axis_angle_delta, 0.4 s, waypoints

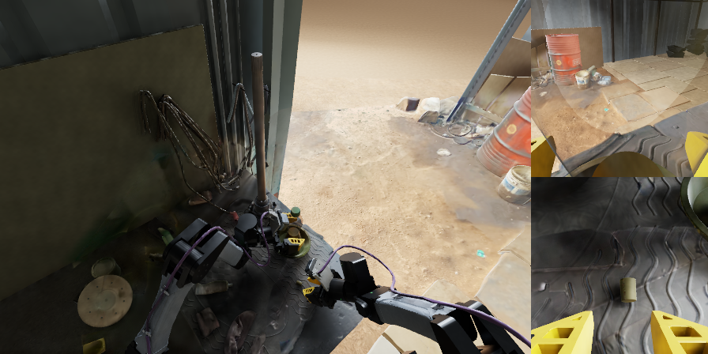R 238 -109 39, 32 70 -64, 90 -43 -2, 33. L 401 -75 93, 24 -97 0, -97 -24 1, 78. Camera -95 25 867, 69 2 -73, 4 -100 2

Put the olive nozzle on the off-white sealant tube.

right position: 0.0 0.0 0.0; gripper: 3.3
left position: -0.4 0.0 0.3; rotation: -0.05 0.22 -0.97 1.5; gripper: 8.8
